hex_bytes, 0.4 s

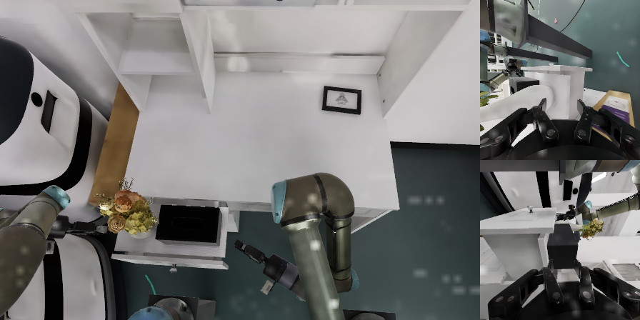R -57 1053 138, -85 0 52, 0 -100 0, 50. L -544 1045 189, 73 69 2, -69 73 4, 70. Camera 1057, -5 92 40, 100 5 0

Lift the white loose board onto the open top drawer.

7FB7FF7FF8008008006D37F78057F07FA8007FE32B
